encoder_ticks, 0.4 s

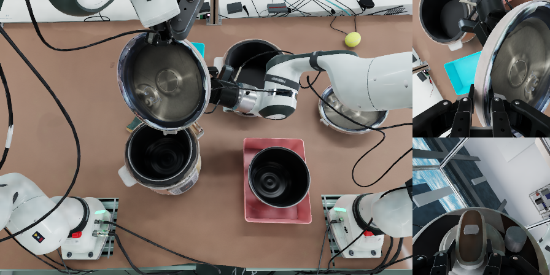R joints 17 18 34 -127 141 101 -40, 344 112 436, 5 90 42, -55 38 -74, 43. L joints -41 -5 -7 -86 4 92 67, 384 115 573, 19 -10 -98, -88 42 -22, 20. Camera -35 32 1047, 33 1 -94, -1 -100 -2
2240,2253,2430,606,3648,3192,1598,43,1586,1987,1965,1070,2095,3100,2814,20

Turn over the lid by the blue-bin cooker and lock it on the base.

2248,2280,2431,634,3659,3195,1584,3,1586,1991,1961,1073,2095,3094,2812,0
